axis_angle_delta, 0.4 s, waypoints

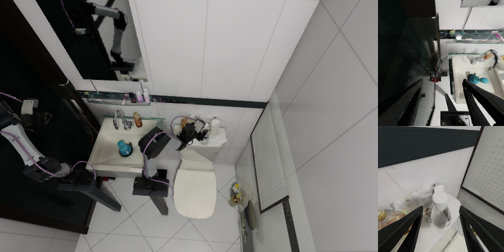R 358 -529 246, 71 -61 -35, -65 -76 1, 64. L 217 324 494, 74 0 -67, 0 -100 0, 72. Camera -338 -482 1302, 56 4 -83, 7 -100 0

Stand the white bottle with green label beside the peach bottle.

right position: 2.2 -1.8 -1.1; rotation: 0.06 0.24 0.97 1.1; gripper: 6.5
left position: 0.0 0.0 0.0; rotation: -0.78 -0.22 -0.59 0.1; gripper: 7.1
